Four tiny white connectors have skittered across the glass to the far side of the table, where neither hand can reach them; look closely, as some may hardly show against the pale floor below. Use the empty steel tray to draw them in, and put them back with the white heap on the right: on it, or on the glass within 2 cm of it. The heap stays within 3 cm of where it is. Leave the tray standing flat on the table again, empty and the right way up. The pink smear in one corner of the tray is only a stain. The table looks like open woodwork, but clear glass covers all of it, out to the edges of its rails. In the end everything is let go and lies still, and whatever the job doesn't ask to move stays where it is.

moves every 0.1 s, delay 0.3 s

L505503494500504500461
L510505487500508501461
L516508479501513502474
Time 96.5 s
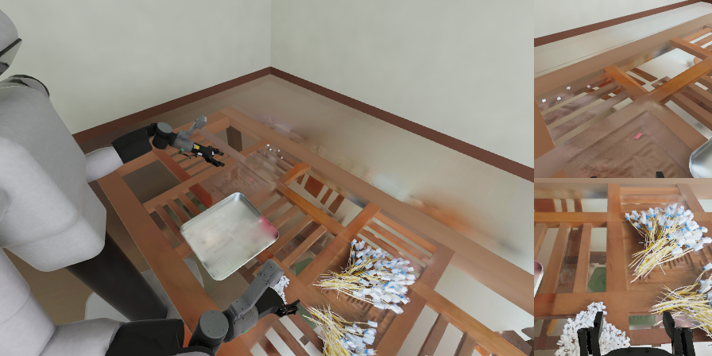C544 R516677316564556552564498424070e393641275 L452678462581557513515501401070e338640398

L521509475501516502493
L522512473501517502500
L522511473501518502500
L514507483500511501500
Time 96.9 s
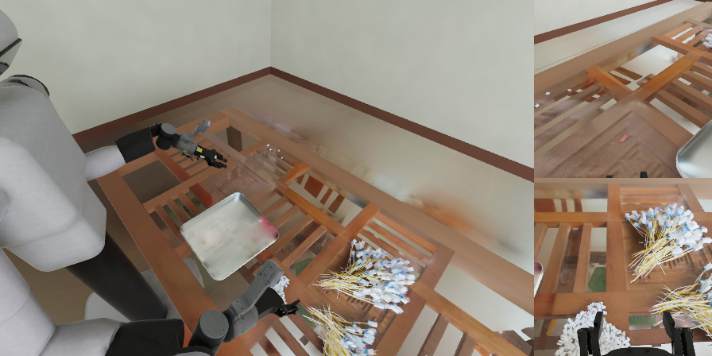C544 R516677316564556552564498424070e393641275 L457681455581559502502501400033e339640402

L515507485501511501500
L518510477501515502500
L515507483501511501500
L515506484501511501500
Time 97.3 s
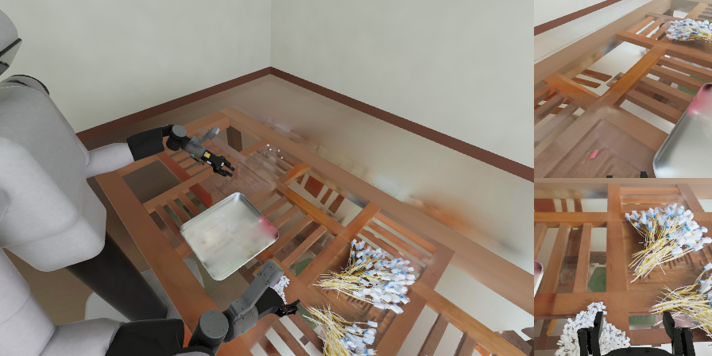C544 R516677316564556552564498424070e393641275 L465685445578560484479502402033e345639410

L518510478500515502500
L515506484500511501500
L515507485501511501500
L518510478501515502500
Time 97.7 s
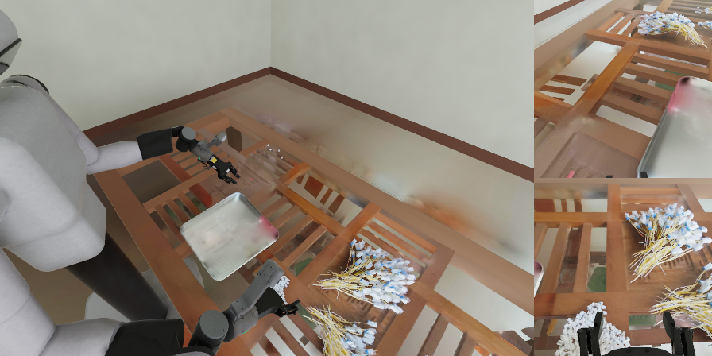C544 R516677316564556552564498424070e393641275 L470688437574562472463502407033e351638415

L515506483501511501500
L516505483501511501500
L517510477500514502500
L516506481500511501500
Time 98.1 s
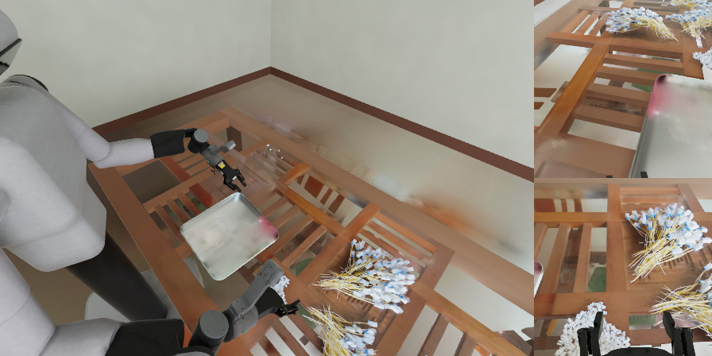C544 R516677316564556552564498424070e393641275 L477691428566563459446502416033e362635419

L514504486500509501500
L512505486500509501500e524488508
L512504486500508501500e523488507
L509504491501507501500
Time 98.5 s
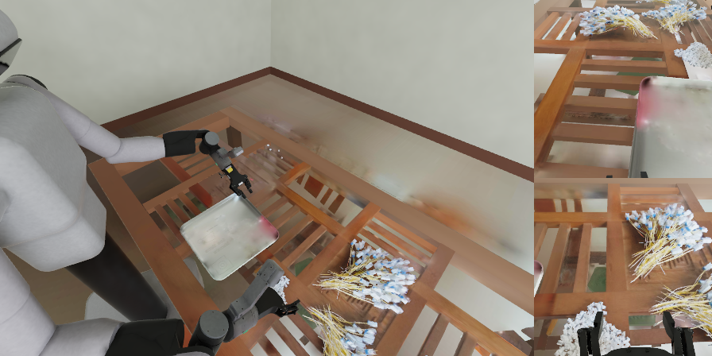C544 R516677316564556552564498424070e393641275 L482694422558564450434501425033e371632421

L507503494501505500500
L506502493500504500500
L505502493500503501500
L505502493500503501500
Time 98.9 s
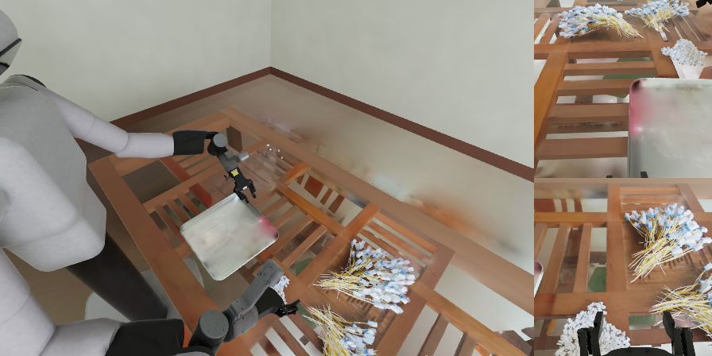C544 R516677316564556552564498424070e393641275 L486696417552565444426501432033e380628423

L505501493500504500500
L505502494500504500500
L504501495500503500500
L502500497
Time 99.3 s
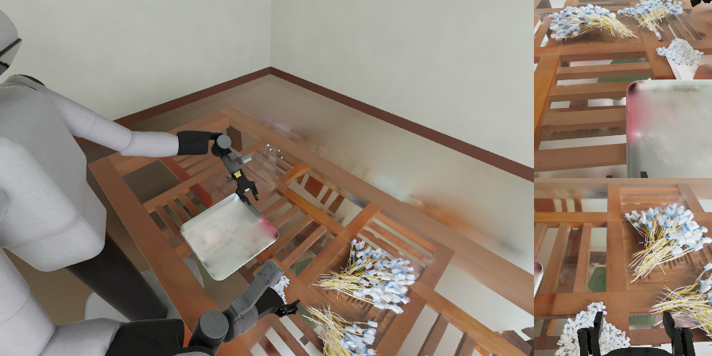C544 R516677316564556552564498424070e393641275 L488697414548565442423500436033e385626423

Le501497504
Le500497504
L499502503
L500501502
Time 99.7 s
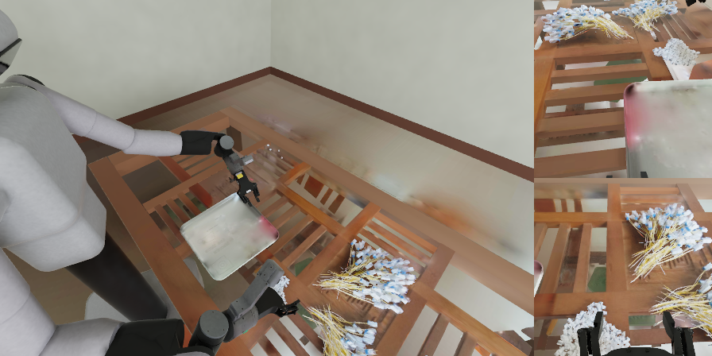C544 R516677316564556552564498424070e393641275 L489697412547564440421500438033e388624423

hold
hold
hold
hold
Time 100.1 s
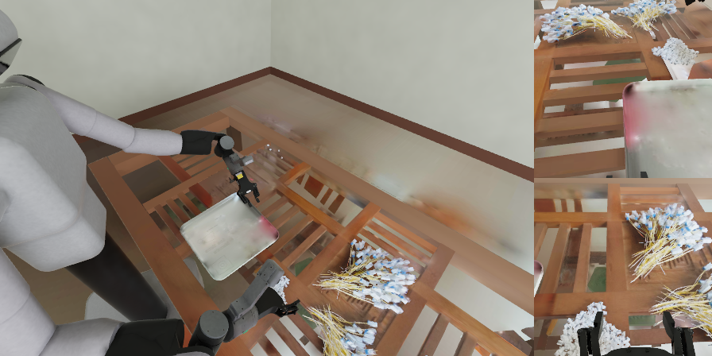C544 R516677316564556552564498424070e393641275 L489698413547565440421500438033e388623423

hold
hold
hold
L499503501
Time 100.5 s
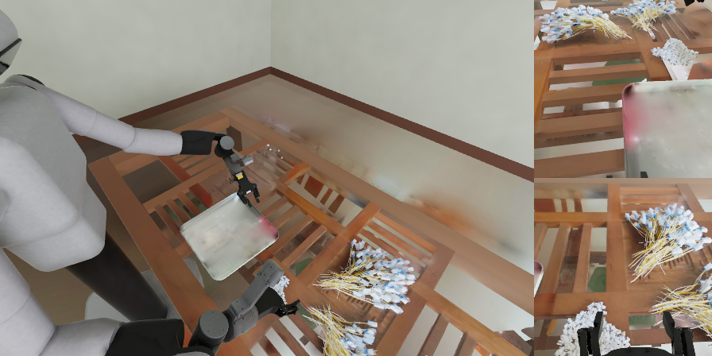C544 R516677316564556552564498424070e393641275 L489698413547565440421500439033e388623423

L499506501
L499506500
L500506498
L500507498
L499507498
L499507498
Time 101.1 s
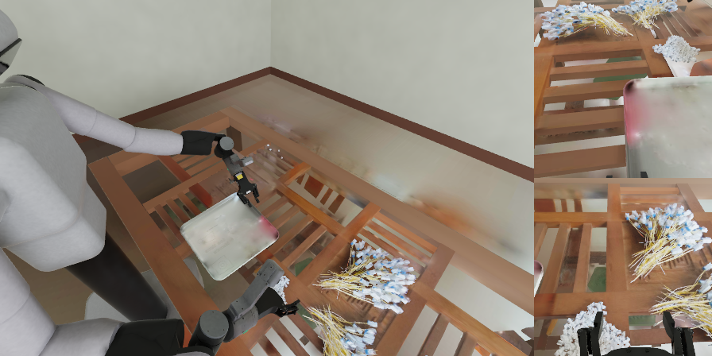C544 R516677316564556552564498424070e393641275 L489700414547565441421500438033e390622423

L500507498
L500507497
L500506497
L500506497
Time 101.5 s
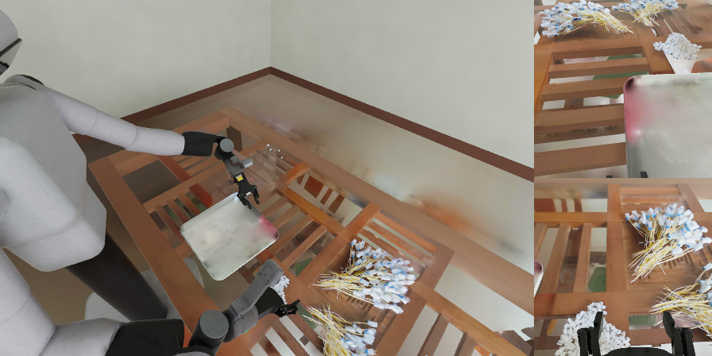C544 R516677316564556552564498424070e393641275 L488702414547565441421500438033e392621423

L500506498
L500506498
L499508498
L500500500500500500500
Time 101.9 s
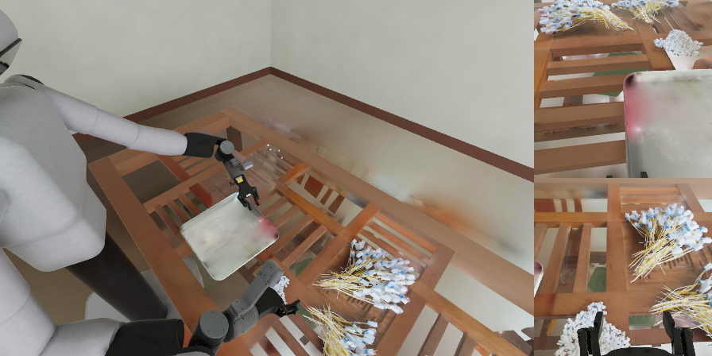C544 R516677316564556552564498424070e393641275 L489704414547565440421501438033e396619422

L500500500
hold
hold
L499501498
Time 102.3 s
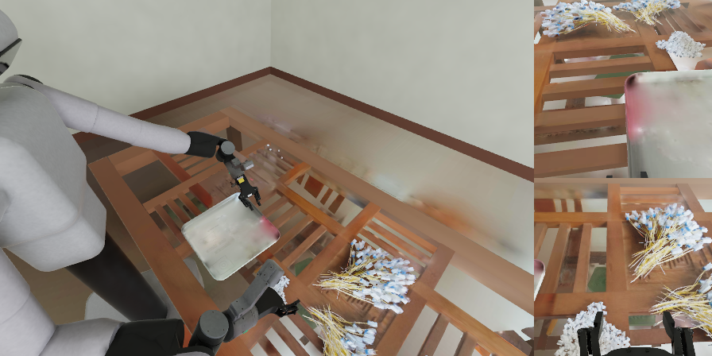C544 R516677316564556552564498424070e393641275 L490704414548564440421501438033e400615421

L499501497e497503500
L499501497e496504500
L500501498500500499468
L499501499500500500468
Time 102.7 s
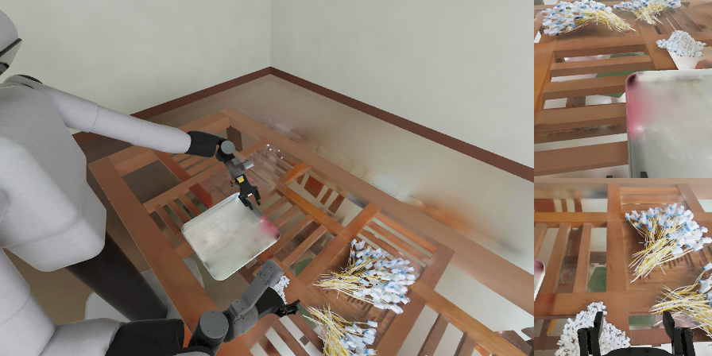C544 R516677316564556552564498424070e393641275 L490704414548565441422501438033e400615421

L499501500500500500481
hold
hold
hold
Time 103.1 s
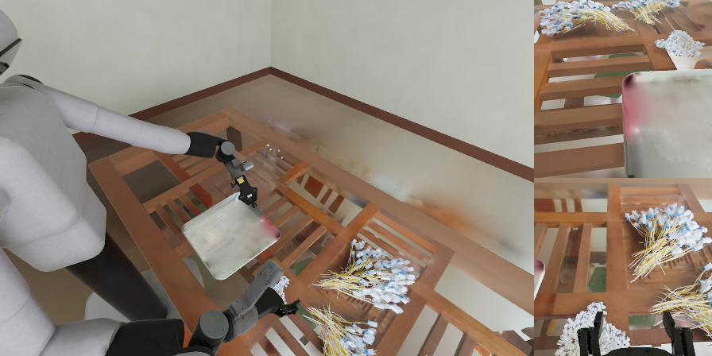C544 R516677316564556552564498424070e393641275 L490704413548565440421501438002e400616421

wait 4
L500485500498500502498
L500471500496500505498
L499470509496495504499
L498476516497490504499
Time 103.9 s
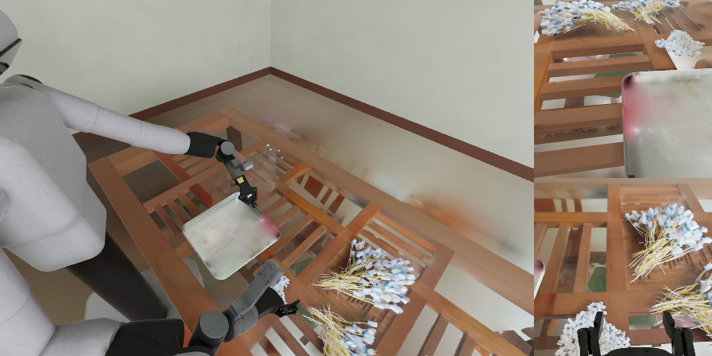C544 R516677316564556552564498424070e393641275 L489703414547565440422499438002e396618422

L494485524498486505499
L494490528499483504499
L494493530499481504499
L493494530499482504499
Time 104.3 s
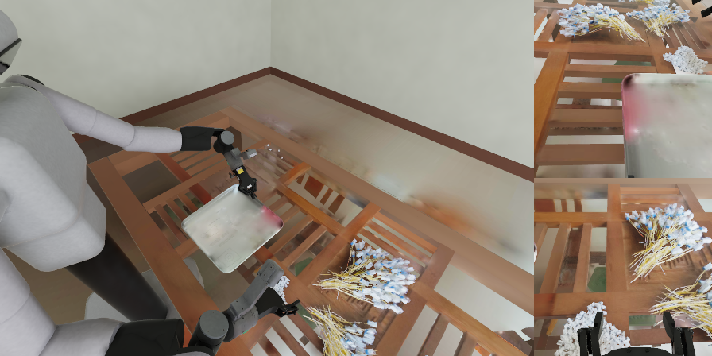C544 R516677316564556552564498424070e393641275 L489693420549566444431491428001e385624425

L494493530499482503499e478506505
L494493531499481503499e480505504
L492494531500482504499
L494493530499482504499
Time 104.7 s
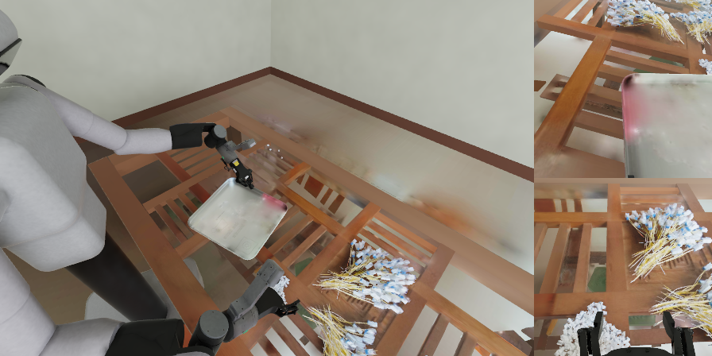C544 R516677316564556552564498424070e393641275 L487691433560569458454486412001e375628427

L495492530498481504499
L495492530498481504499
L496493527499482503499
L497493527499482503499
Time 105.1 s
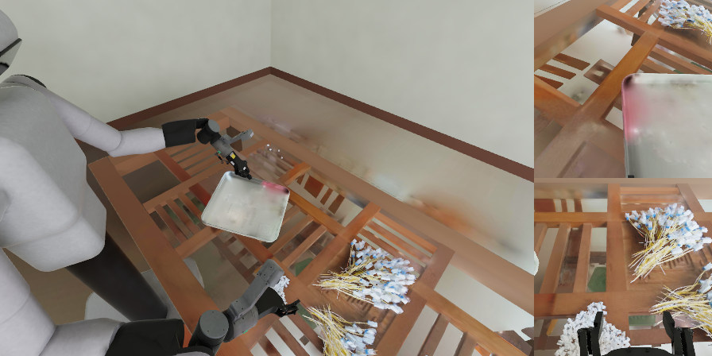C544 R516677316564556552564498424070e393641275 L483690447563573476481484403001e369630426

L497493527498481503499
L497492528498481503499
L497493528498482503499
L498493528498482503499
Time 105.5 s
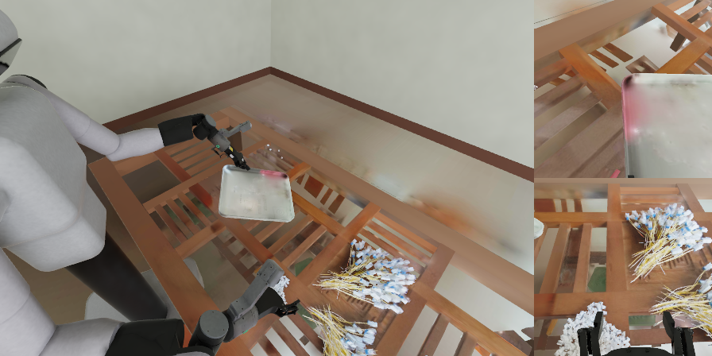C544 R516677316564556552564498424070e393641275 L481688458563577491506484401001e369632424

L498493529498481503499
L498494528498481503499
L498495527499481502499
L498495527498481502499
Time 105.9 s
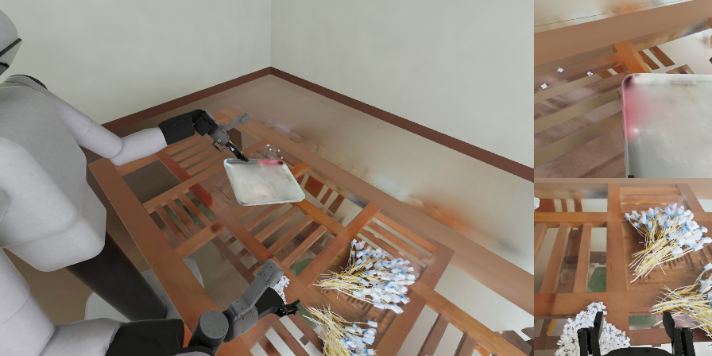C544 R516677316564556552564498424070e393641275 L478687473557581510537485408001e375632419

L498496527498482503499
L499495528498482503499
L500495526498481503499
L500495523498483502499
